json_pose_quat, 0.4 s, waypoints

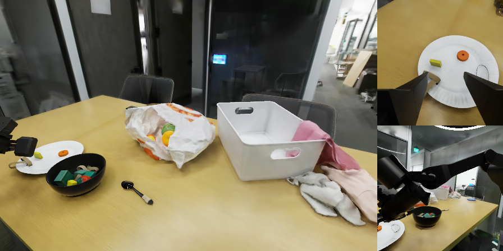R 405 430 93, 68 29 -67, 33 -94 -7, 56. Camera 105 -319 455, 84 33 -44, 37 -93 0
{"arm": {"position": [0.405, 0.430, 0.093], "rotation": [0.100, -0.904, -0.139, -0.393], "gripper": 0.056}}

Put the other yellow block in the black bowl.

{"arm": {"position": [0.414, 0.459, 0.085], "rotation": [0.109, -0.895, -0.136, -0.412], "gripper": 0.060}}
